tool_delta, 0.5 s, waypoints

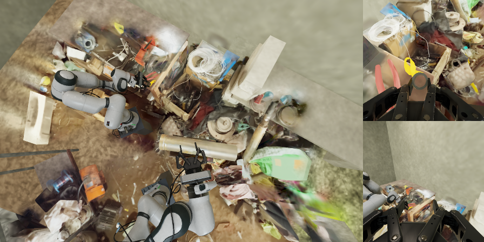R 29 720 -15, -19 25 95, 98 0 20, 70. L -326 1371 560, 65 76 4, -7 10 -99, 37. Camera 1394, 0 99 14, 100 0 0

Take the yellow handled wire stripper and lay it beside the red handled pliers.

R500500500500500500499 L500501500500500500517
